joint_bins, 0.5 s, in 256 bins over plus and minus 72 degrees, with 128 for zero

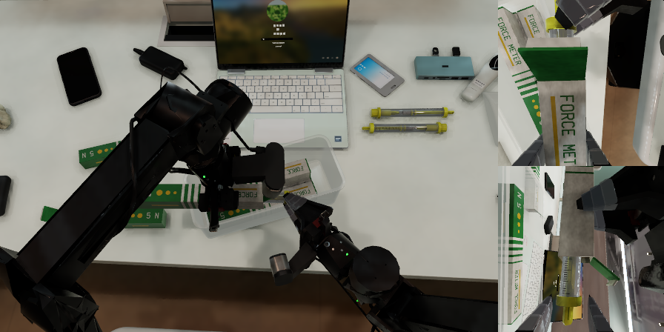R joints 53 90 23 69 9 -91, 279 -3 166, 74 67 0, 0 0 100, 31. L joints -33 104 105 -86 8 56, 285 98 180, -1 -16 -99, -100 -2 2, 32. Camera 3 4 850, 45 9 -89, 5 -100 -7

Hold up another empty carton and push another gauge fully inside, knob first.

107 125 126 126 80 128 92 128 128 128 128 128 128 78
